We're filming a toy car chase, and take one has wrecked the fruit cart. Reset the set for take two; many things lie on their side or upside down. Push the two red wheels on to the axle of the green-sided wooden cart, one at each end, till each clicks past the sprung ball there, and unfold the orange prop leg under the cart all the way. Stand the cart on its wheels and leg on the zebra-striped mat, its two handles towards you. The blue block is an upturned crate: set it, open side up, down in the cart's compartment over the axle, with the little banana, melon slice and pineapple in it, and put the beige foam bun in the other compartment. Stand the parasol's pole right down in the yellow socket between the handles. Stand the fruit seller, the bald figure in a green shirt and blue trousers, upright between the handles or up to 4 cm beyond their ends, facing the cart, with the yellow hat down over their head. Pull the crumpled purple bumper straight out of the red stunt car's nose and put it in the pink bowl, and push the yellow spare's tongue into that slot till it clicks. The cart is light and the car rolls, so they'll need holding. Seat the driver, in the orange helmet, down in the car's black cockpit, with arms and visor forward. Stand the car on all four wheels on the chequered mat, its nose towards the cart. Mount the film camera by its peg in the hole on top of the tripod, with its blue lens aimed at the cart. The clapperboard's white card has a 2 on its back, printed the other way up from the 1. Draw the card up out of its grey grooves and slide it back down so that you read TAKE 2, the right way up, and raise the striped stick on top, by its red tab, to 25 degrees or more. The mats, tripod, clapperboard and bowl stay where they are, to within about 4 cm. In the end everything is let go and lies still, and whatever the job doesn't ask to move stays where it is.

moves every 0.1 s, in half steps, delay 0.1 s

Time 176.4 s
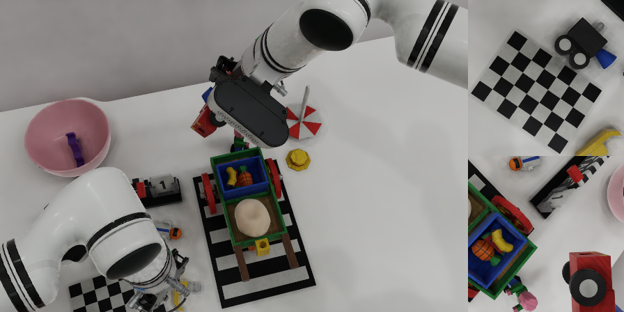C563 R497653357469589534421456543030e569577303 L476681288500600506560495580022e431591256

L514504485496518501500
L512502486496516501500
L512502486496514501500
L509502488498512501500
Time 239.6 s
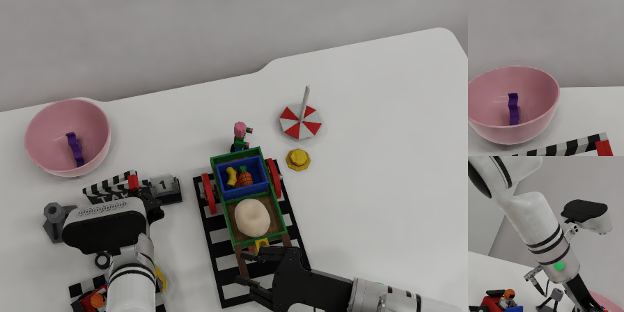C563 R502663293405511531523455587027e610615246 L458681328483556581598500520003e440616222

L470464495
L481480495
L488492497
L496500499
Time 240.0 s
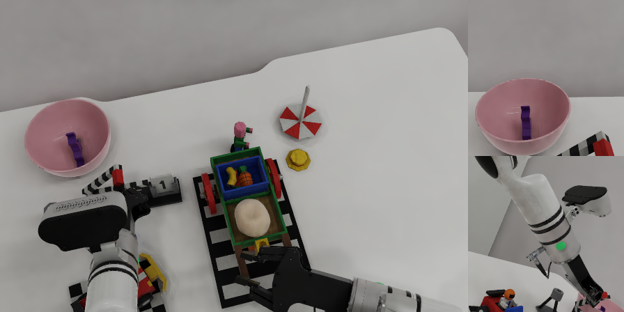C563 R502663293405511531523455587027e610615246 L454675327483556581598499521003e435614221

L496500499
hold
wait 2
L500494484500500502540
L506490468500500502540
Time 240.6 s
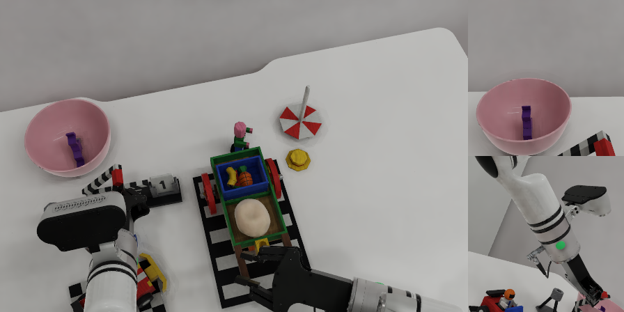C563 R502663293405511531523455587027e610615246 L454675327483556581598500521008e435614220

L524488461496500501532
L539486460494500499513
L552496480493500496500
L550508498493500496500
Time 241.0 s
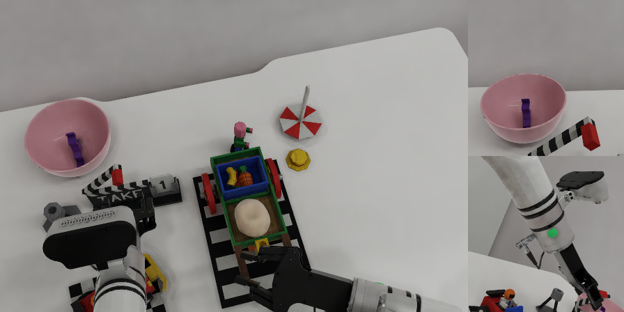C563 R502663293405511531523455587027e610615246 L458672320482558579598501522045e436615218

L546506507495502497500
L536506505
L526504504496500499500
L524504504
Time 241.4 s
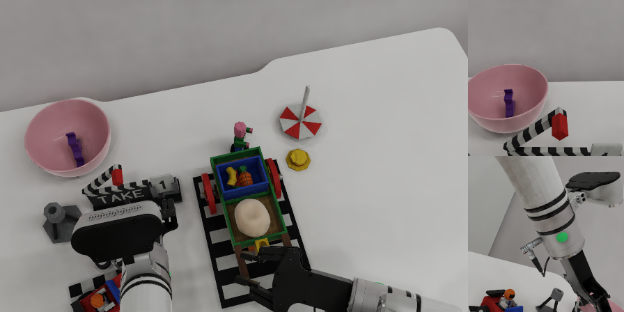C563 R502663293405511531523455587027e610615246 L466674320483561577598501521046e440617221

L521502505
L518502502498500500500e500496527
L518502502e496492532
L517500504498502501500
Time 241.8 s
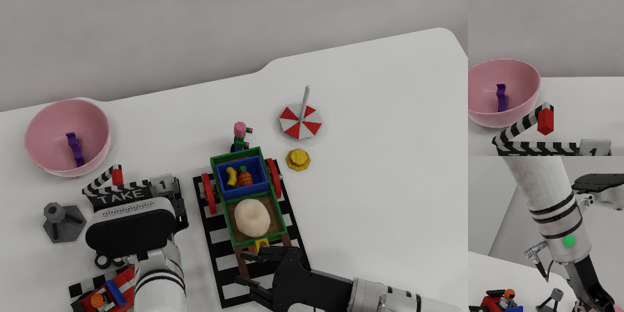C563 R502663293405511531523455587027e610615246 L470674321483563576598500522046e443617225

L514502501
L512502503
L504500501
hold
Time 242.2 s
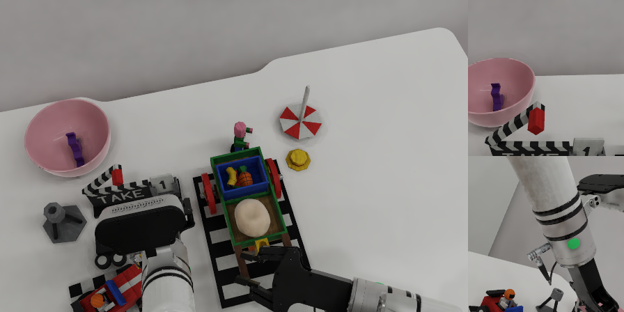C563 R502663293405511531523455587027e610615246 L471675321483564575598501522046e443617227

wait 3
L499508520
L497514538
L494516548500502498500
L495516544e496486540
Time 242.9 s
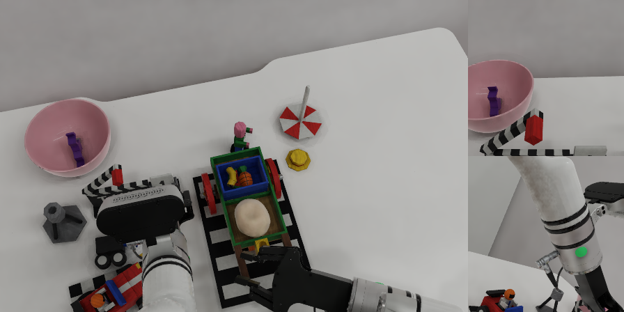C563 R502663293405511531523455587027e610615246 L471677327484564575598500521046e444616231

L493514535e497486538
L495514528
L499514520
L498512516
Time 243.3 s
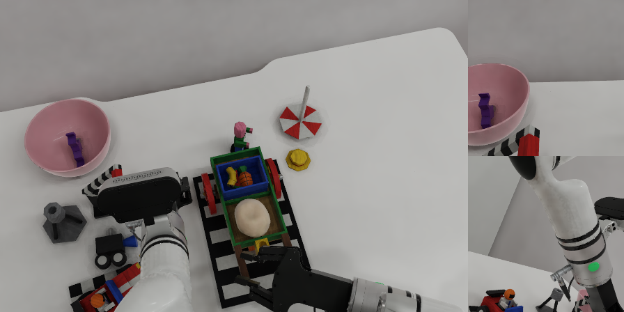C563 R502663293405511531523455587027e610615246 L469680332484563576598500521046e443614236

L501510515
L500506508e495488519
L502506509e494488523
L495508511
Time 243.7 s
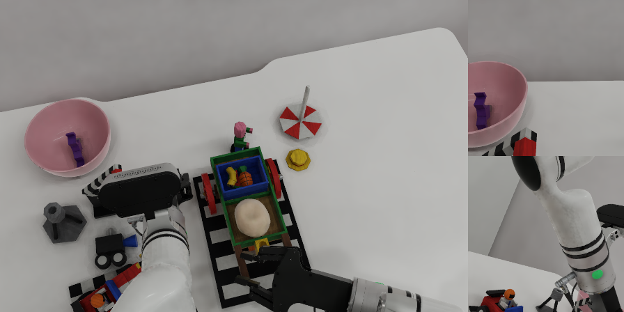C563 R502663293405511531523455587027e610615246 L469681335484564576598500521046e444613239

L495510511
L500508508
L503504505
Le498494510
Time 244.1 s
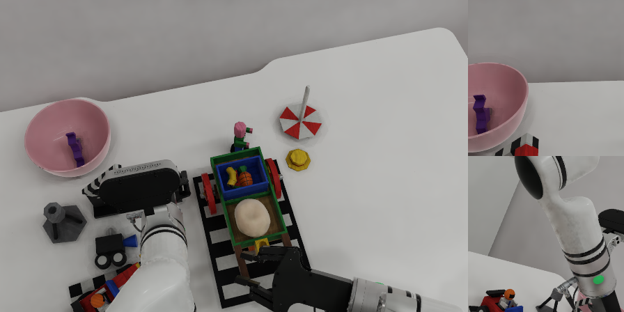C563 R502663293405511531523455587027e610615246 L468683336484563576598501521046e444612241

Le496494507
hold
hold
hold
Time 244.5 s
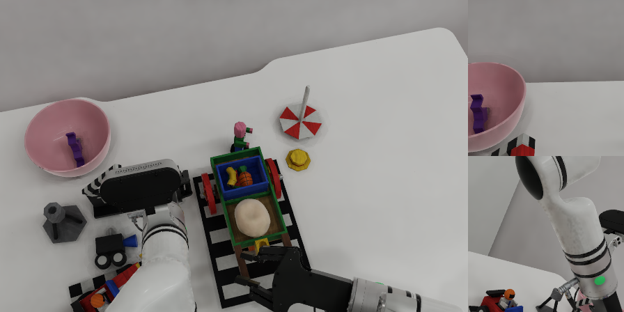C563 R502663293405511531523455587027e610615246 L469683337484563576598500520046e444611242

L498500500498500500460
L498500500498500500460
L500498502500500500463
L502500500500500500463
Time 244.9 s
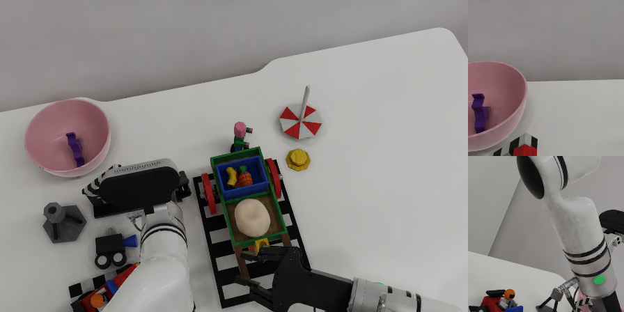C563 R502663293405511531523455587027e610615246 L469683336484564575598500521037e444611242

L502500500500500500463
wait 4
R497496505496500501494 L500484500
R493492511491500502494 L500468500
R489486518489502502495 L500458502
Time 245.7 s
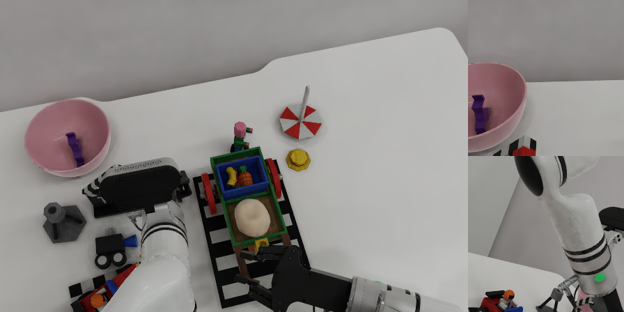C563 R501662294405511531523458588024e610615247 L469681336484564575598500520037e443611242

R489486520485502503500 L500460502
R486482523483502504500 L498456501
R485482527481502504500 L498452501
R483480527481502504500 L502448490503506495490
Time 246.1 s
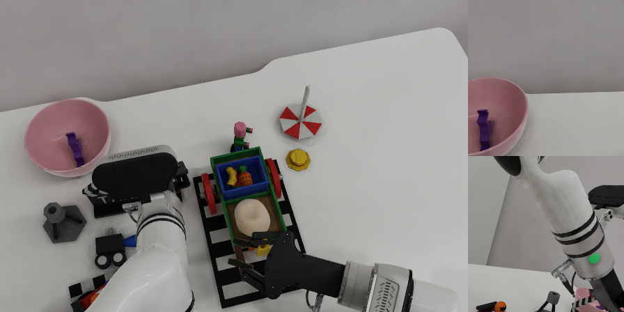C563 R499659298406513531526469591021e611614250 L469673336484564575598500520037e439608243

R484482525483504504500 L505446479505514489490
R487484521485502503500 L503456462504522483490
R487486519487502503500 L508464450505528479490
R490488516491502502500 L507470444504530476490
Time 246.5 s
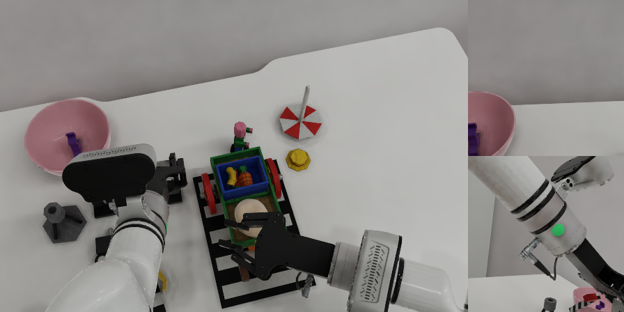C563 R496656304406514531529483594021e611613255 L472662330503562579599488505037e426602235

R493492513492502500500 L507470444504530476490
R496494507 L505468446505528479490
R501496504 L504474450505524481490
L502482466503518486490
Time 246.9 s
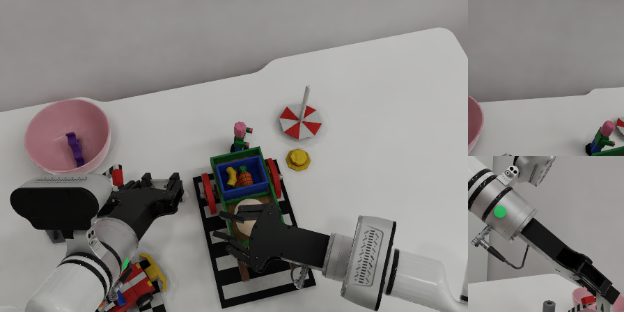C563 R495655305406515532530486595021e611613257 L474656321526557578596474487037e414594224

L500484473503514488490
L502484476502512490490
L499488477500512492490
L500490482502510492490
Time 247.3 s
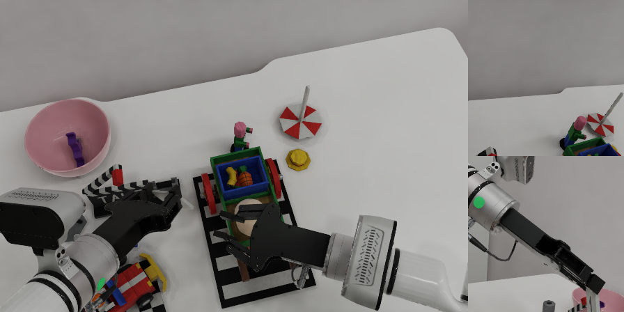C563 R495654305406515532530486595021e611613257 L475652315540553575591466476037e410588217

L497494485501506494490
L499496485501506494490
L499492487501508494490
L499494487501506496490
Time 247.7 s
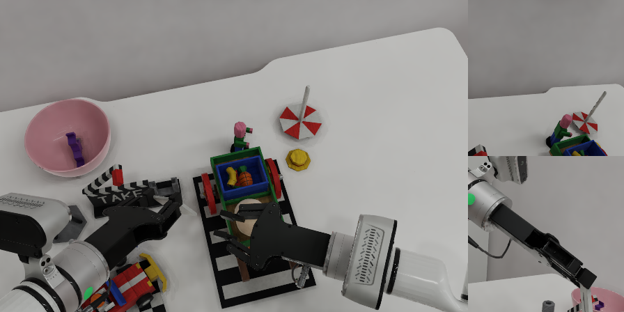C563 R495654305406515532530486594021e611613257 L476650312547549573587462469037e408585214

L498494489501506496490
L500496492
L497500497
hold
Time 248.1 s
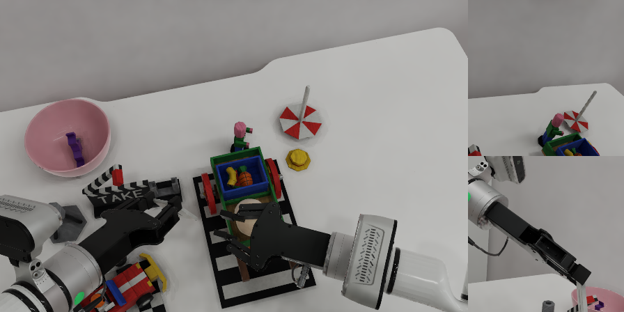C563 R495654305406515532530486594021e611613257 L476649311550548572586460467037e408584213

hold
R480500507501500502500
R460498513
R447494516501498502500
R453496515
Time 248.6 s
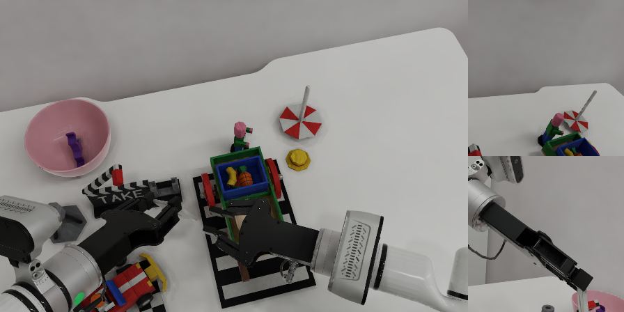C563 R490654307406514532530486594021e608614259 L476649311550548572586460467037e408584213

R462498513502500500500
R469502509
R473502508
R478504505
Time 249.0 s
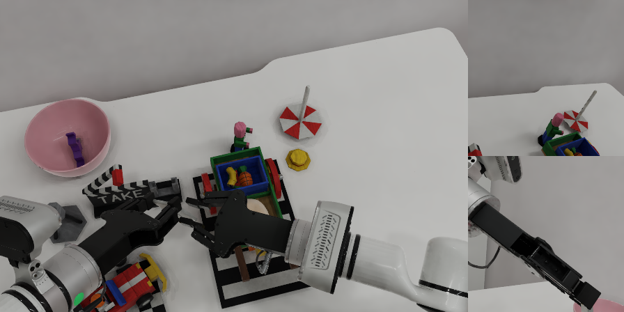C563 R483654310406514532530485594021e602616262 L476650311550548572586460467037e408584213

R483502504
R489502503
R489502503
R487504503
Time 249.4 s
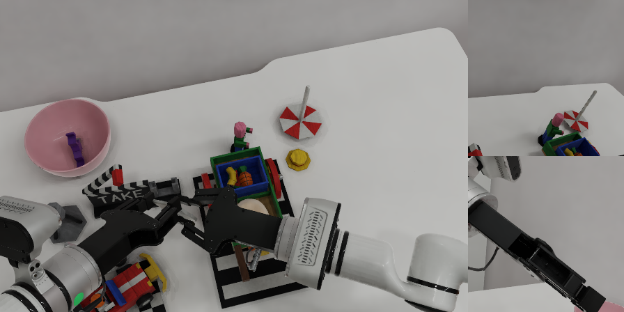C563 R480654311406514532530485594021e599617263 L476650311550548572586460467037e408584213

R485502503
R487502503
R491502502
R496502501
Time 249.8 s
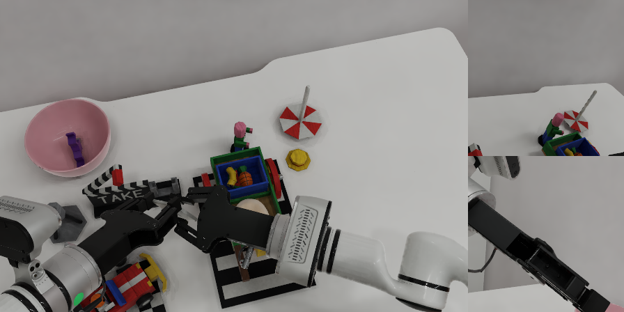C563 R477654311406514532530485594021e597617264 L476650311550548572586460467037e408584213

hold
hold
hold
R500500498500500500479
R500500498500500500479
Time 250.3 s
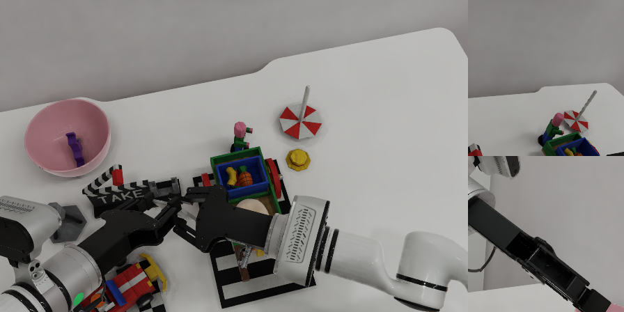C563 R477655312406514532530485594011e596617264 L476650311550548572586460467037e408584213

R500500500500500500489
hold
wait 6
L498500500500498500514
L498500500500498500510
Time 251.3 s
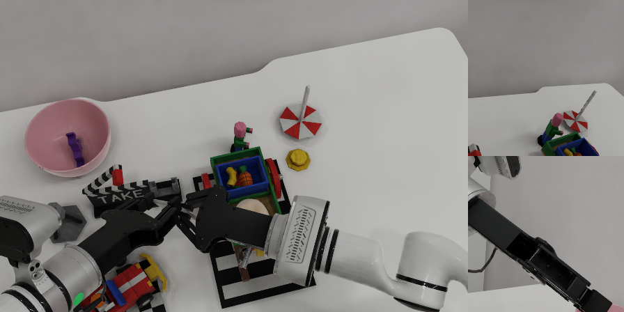C563 R477654311406514531530485594004e596617264 L476649311550548572586460467037e408584213

L498502500500500500508
L504498501
L504496501
L504498501
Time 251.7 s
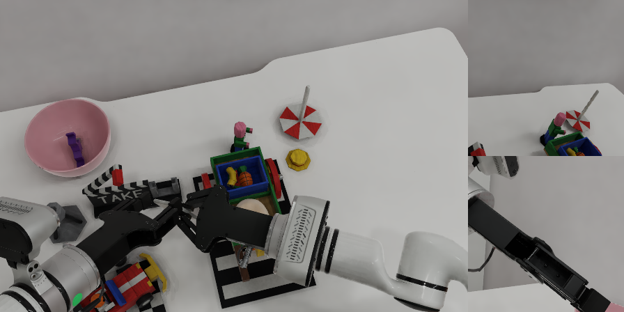C563 R477655312406514532530485594004e596617264 L476650311550548572586460468046e408584212

hold
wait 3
L490488483
L477478466
L467476459503494503500
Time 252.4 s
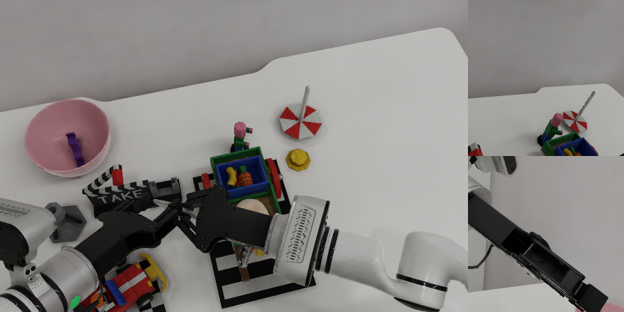C563 R477655312406514532530485594004e596617264 L475648309550548572585460467046e408583210

L467478459507488506500
L477494476513480505500
L485506492519476507500
R500500502491500502496 L494510499519474507500
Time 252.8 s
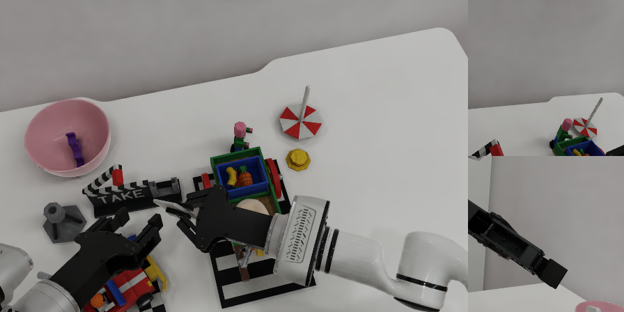C563 R477655312406514532530485594004e596617264 L470645303541544580590467471046e412586195

R500502502483502504496 L494508499517474506500
R499504504474504506496 L494506501514480503500
R499504506466506506496 L494506501510484500500
R498502508464506506496 L494504499504492501500
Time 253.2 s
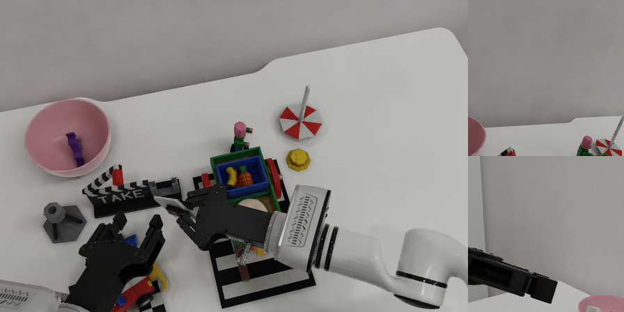C563 R477655313407516532533504594004e596616266 L469646303526535590595475482046e429600181

R497502505464506506496
R499504506463506507496
R499504506463506507496
R498504508464508506496
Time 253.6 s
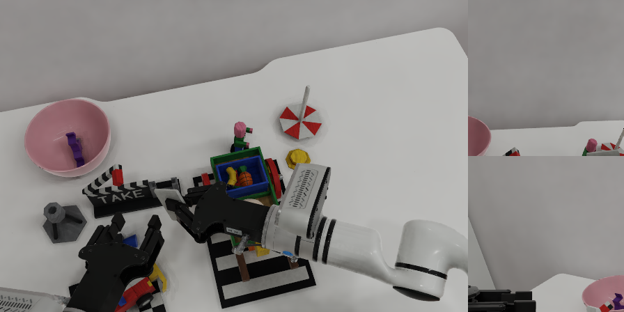C563 R477655315407519532536532588004e597615269 L469647303525534590595475483046e433601180

R496502507464508506496
R497502505463508507496
R499504506465508508496
R499504506465510508496
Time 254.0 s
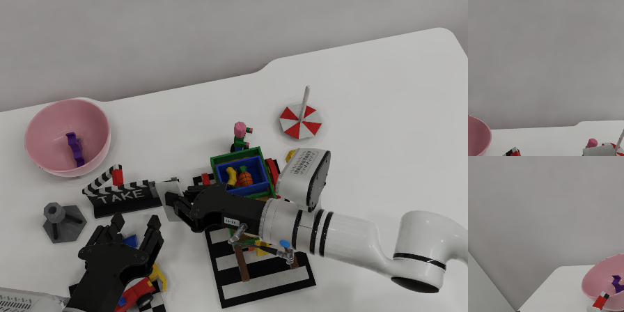C563 R476656316408523532539553575004e597613272 L469647303525535590595475483046e432601180

R498504508463510507496
R498502508463510507496
R498502508464510506496
R499502506464510506496
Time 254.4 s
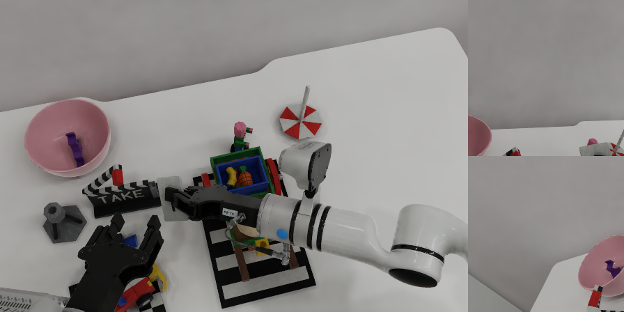C563 R476656318409526532540573555004e597612274 L469647303525535590595475483046e432601180

R498500510465510508496
R500502510465512508496
R500504508466512506496
R498502510463512507496
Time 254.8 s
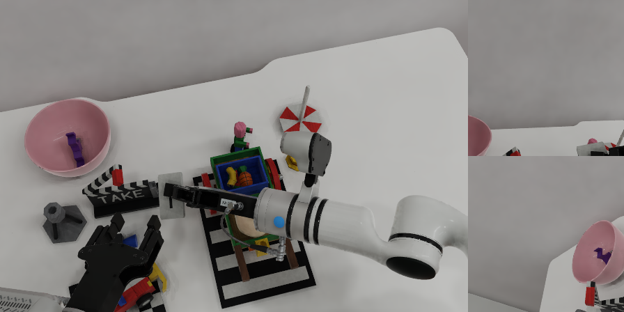C563 R476657319410530532540586531004e596611276 L469647303525535590595475483046e432601180

R498500510463512507496
R500502510465514508496
R500502510465514508496
R496502507463514507496
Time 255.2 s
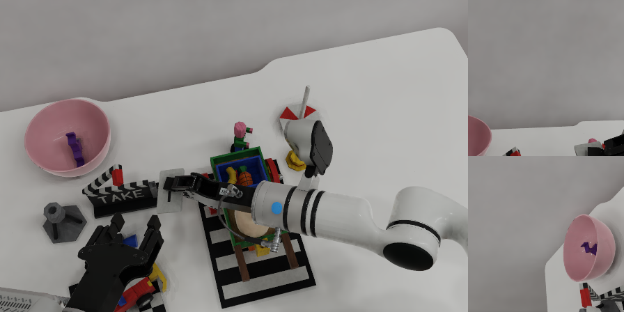C563 R476657321411533532536593503004e596610277 L469647303525535590595475483046e432601180

R496502507465514508496
R496500507465514508496
R498502508463514507496
R498500508465516508496
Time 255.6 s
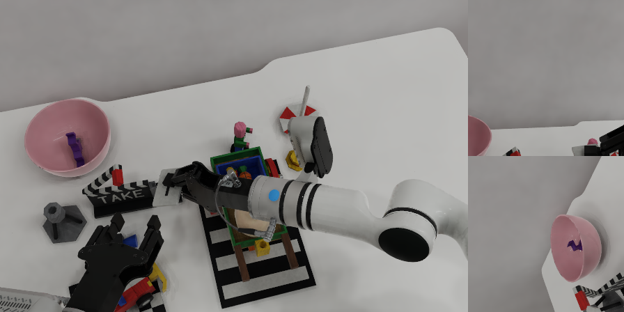C563 R475658323413537532530592476004e595611276 L469647303525535590595475483046e432601180

R496500507465516508496e484522473
R496502507463516509496
R498502508463518509496
R498504508465518508496
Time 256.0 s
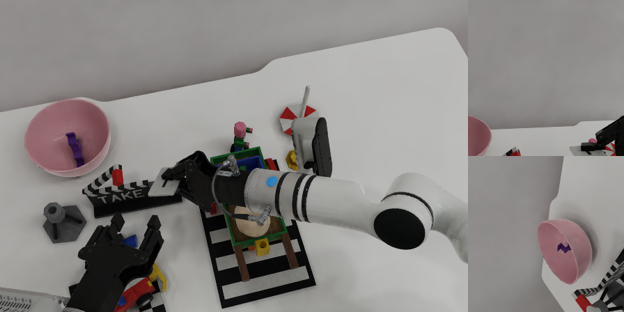C563 R475658325414540532521584450004e592614273 L469647303525535590595475483046e432601180

R496502507465518508496
R498502508467516508496
R499502506469514507496e491500504
R499504506476512504496e496496509
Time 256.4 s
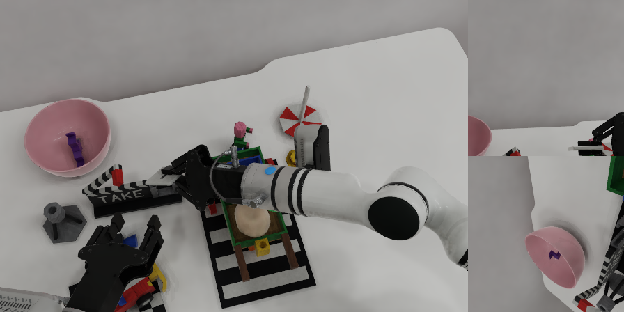C563 R475658326416543532508570429004e588616270 L469647303525535590595475483046e432601180

R499502506485508503496
R501504502492504500496
hold
hold
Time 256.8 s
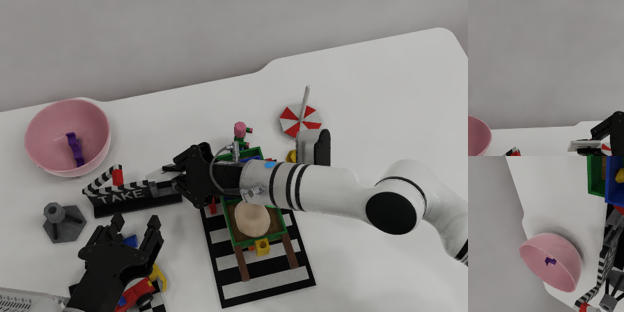C563 R475659327417545532504562422004e588616271 L469647303525535590595475483046e432601180

hold
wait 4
L505502522502500499500
L510504544503500497500
L511504554503500495500
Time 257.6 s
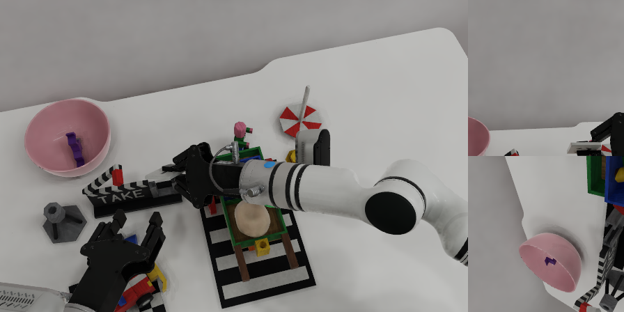C563 R475659327417545532504562422004e587616271 L470647307526534591595474483046e432603183

L510504550
L508504541502498499500
L508504533e512520526
L506506526
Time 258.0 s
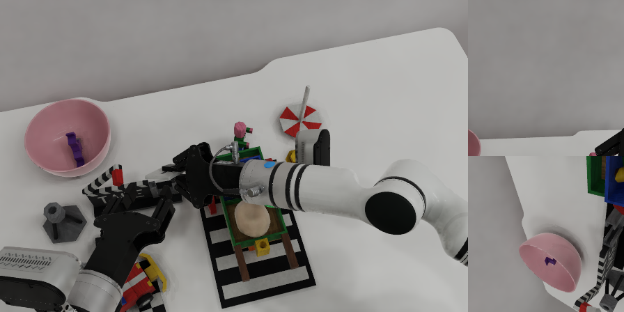C563 R475659327417545532504562422004e587616271 L472648314526532591595472483046e432608190

L503506521
L502504519
L499502512
L499502512
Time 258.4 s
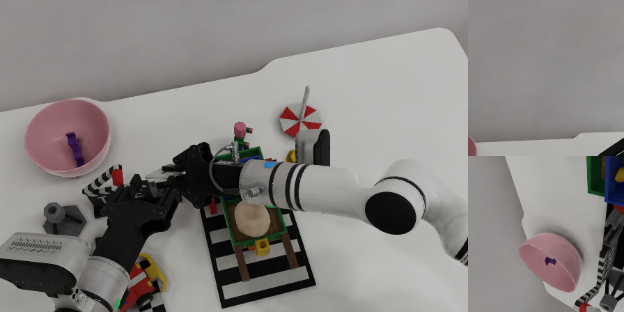C563 R475659327417545532504562422004e587616271 L473649318526532591595472483046e433610194

L501504515
L503504515
L501504513
L500502508
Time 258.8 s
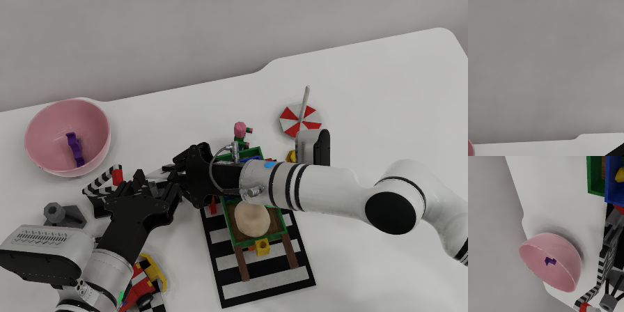C563 R475659327417545532504562422004e587616271 L473650320526532591595472483046e434611196

L499500506
hold
hold
hold
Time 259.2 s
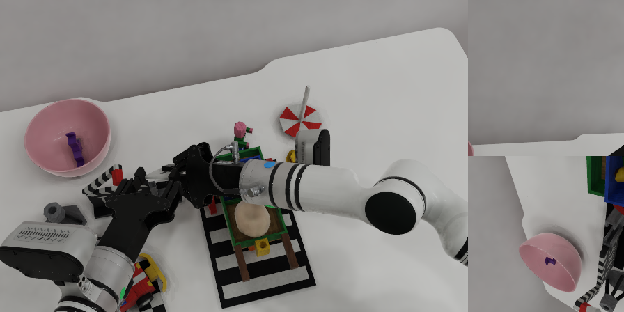C563 R475659327417545532504562422004e587616271 L473650321526532591595472483046e434611197

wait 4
L500500500502500499460
L500500500502500499460
L503500497500502500464
L502498499500502500464
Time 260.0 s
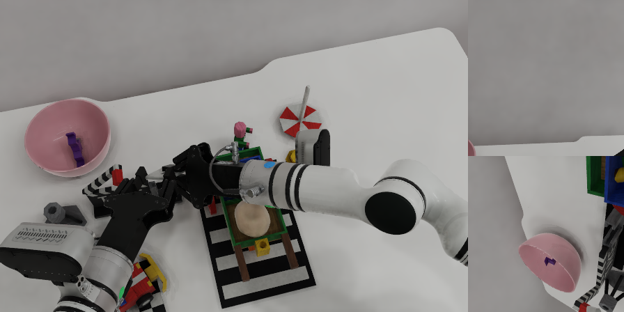C563 R475659327417545532504562422004e587616271 L473650322525531592595472483037e435612197

L502500499500502500464
hold
hold
hold
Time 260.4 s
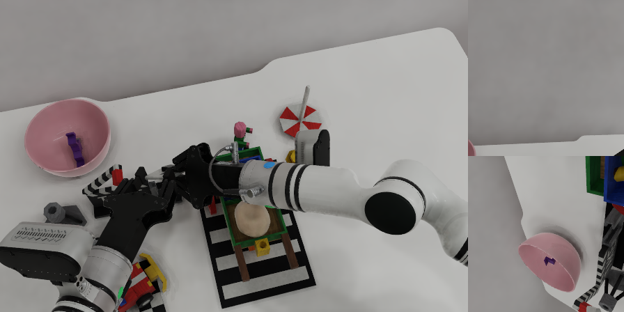C563 R474659327417545532504562422004e587616271 L473650321526531591594472483037e434611197

hold
R500500500500500500514
R500500500500500500509
R500500500500500500507
L496500501
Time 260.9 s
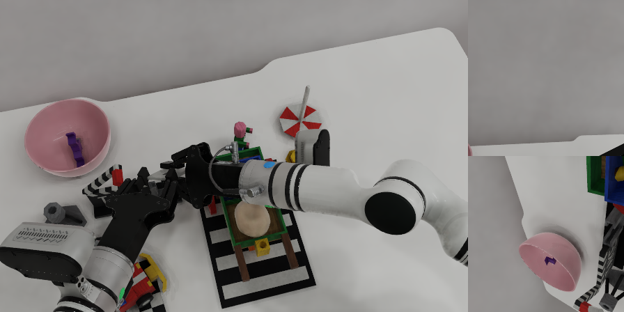C563 R474659327417545532504562422013e587616271 L474650321527531591594472482037e434611197

hold
hold
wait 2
R520490493
R539478485
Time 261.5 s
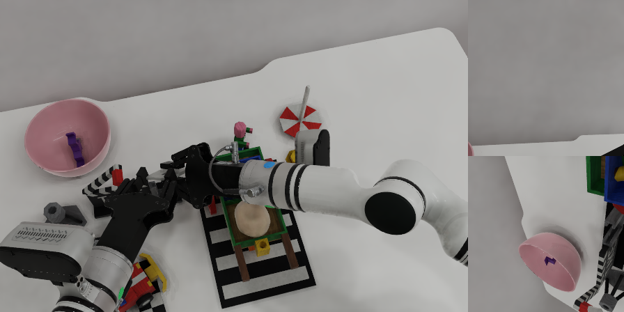C563 R475658326417545532504562422013e589616270 L473650321526531591594472482037e434611197

R555466476
R561456470
R550460473
R536470478
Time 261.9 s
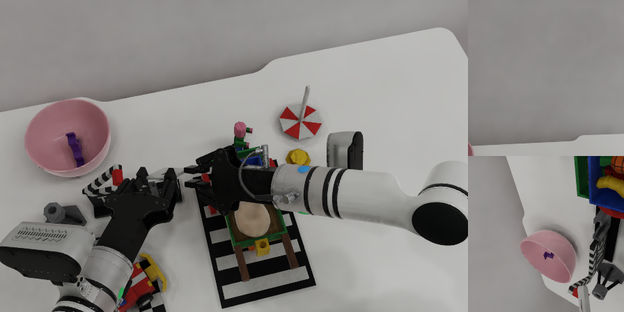C563 R486650321417545532504562422013e598616265 L473650321526531591594472482037e434611197

R519484488e524494494
R509496498e514494503
hold
hold
